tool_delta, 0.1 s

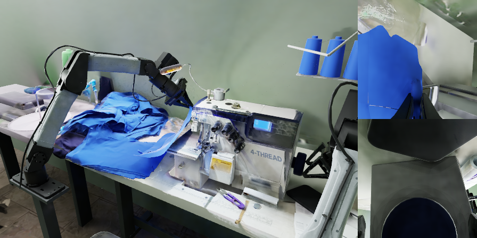R 398 434 648, -64 70 30, -52 -10 -85, 95. L 43 345 965, 73 67 10, 67 -69 -28, 8. Camera 531, 0 39 92, 100 0 0

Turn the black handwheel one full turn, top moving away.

R496523448518506483503 L577490426512528515492
